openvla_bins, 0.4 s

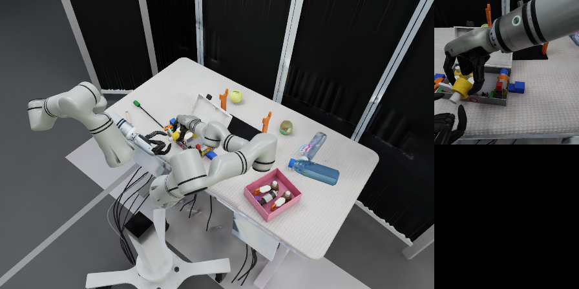R -171 -32 1367, -67 65 36, -32 -69 65, 39, tips -18 94 114, -33 127 135, -29 87 77, -41 86 60, -60 81 54. L -205 -20 1351, 73 -30 62, 38 92 -1, 35, tips 18 92 115, 42 121 139, 36 84 80, 49 85 63, 64 81 53. Camera 1150, 0 -64 -77

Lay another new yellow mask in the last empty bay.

128 128 128 128 128 128 0 128 128 128 128 128 128 128 128 128 128 128 128 128 128 128 133 127 132 128 128 128 79 128 128 128 128 128 128 128 128 128 128 128 128 128 128 128
